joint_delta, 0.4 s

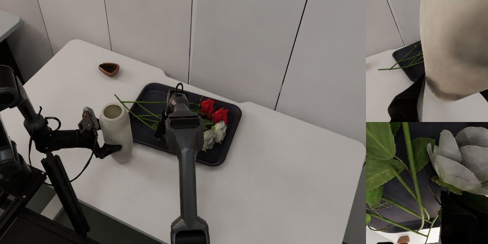R joints 27 139 -99 11 51 117, 389 -21 33, -1 20 -98, -100 9 3, 4. L joints -48 101 -7 1 -63 -1, 242 92 135, 69 -59 -43, -65 -76 1, 93. Camera -374 -452 1205, 56 27 -78, 43 -90 0

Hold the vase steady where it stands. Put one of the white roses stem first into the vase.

R498504498500505501496 L497497495490506506459
